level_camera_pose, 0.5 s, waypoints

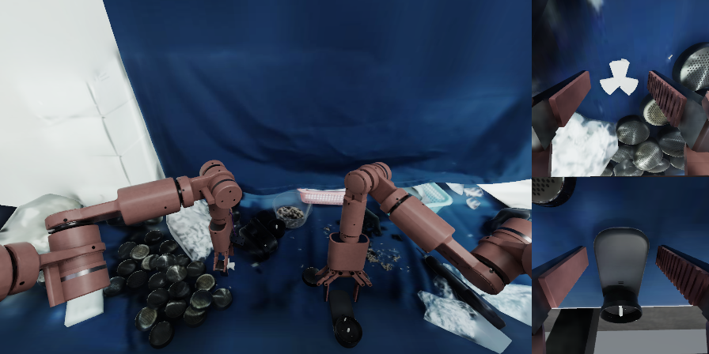R 190 652 341, -1 97 -25, 100 0 -2, 71. L -116 647 443, 0 100 0, -15 0 -99, 62. Base. Camera 672, 0 60 80, 100 1 0
R548663335499597475600500498071 L471662361500600500485500401062 B500500500

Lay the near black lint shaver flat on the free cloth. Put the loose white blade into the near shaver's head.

R548663335499597474600501499051 L471662361500600501485501401042
